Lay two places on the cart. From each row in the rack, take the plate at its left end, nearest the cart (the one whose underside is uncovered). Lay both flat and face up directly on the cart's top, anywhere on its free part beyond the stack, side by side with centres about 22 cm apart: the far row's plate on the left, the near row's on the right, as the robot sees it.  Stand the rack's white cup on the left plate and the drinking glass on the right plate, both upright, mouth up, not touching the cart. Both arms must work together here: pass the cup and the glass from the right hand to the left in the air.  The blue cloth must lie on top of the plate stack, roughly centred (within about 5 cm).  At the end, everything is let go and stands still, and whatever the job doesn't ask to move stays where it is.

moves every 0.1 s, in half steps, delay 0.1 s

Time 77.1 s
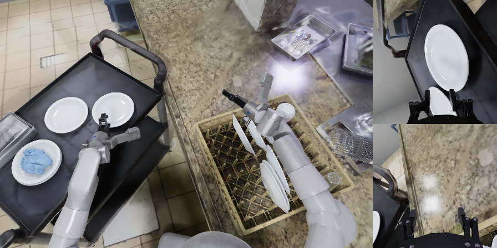C561 R552708401471549583585552499070e598681271 L415724378488554583508584447033e401712251

R776488521486540433500e514436502
R711476512493532457500e514452500
R679456496496528466500e512458497
R685460481491528461500e510462497
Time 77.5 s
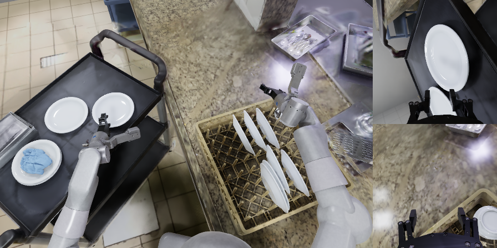C561 R594706405508558581595519477070e601672271 L415724378488554583508584447033e401712251

R665454481494526468500e510466497
R567476490499512488500e502484500
R514496498
hold
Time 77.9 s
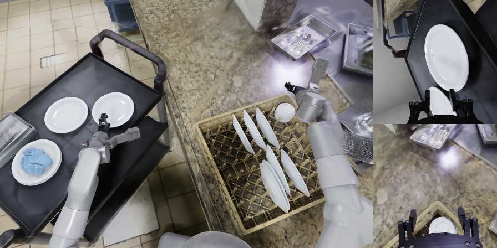C561 R617701402528557577593503464070e602667271 L415724378488554583508584447033e401712251

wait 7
R504532498e504510498
R509604491e511532491
R515672476500500498500e518552482
R516662468e516550482
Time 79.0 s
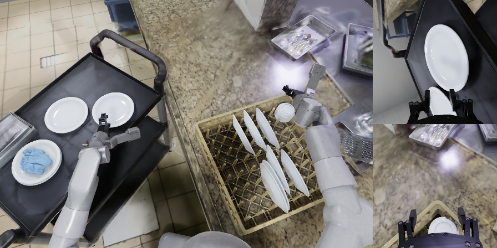C561 R618711402528555579593504464070e603669270 L415724378488554583508584447033e401712251

R511588477e509526489
R503526492
R500504498
R500504498
